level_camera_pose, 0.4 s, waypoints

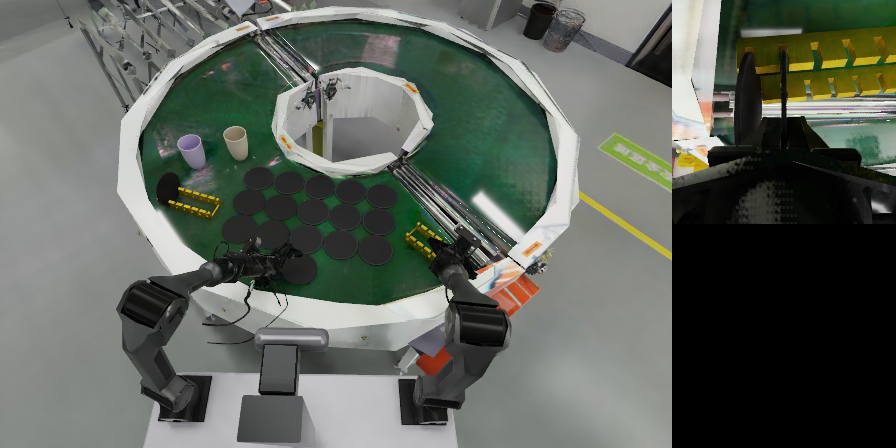R 372 916 517, 42 74 52, -71 -10 70, 4. L -113 948 498, 55 73 41, -62 69 -39, 84. Camera 1011, 2 83 56, 100 -3 0
R593729379542574552429490570004 L472737374555573541438569461084

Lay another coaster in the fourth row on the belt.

R596717379543567560431482570000 L469731373556572542439569463084
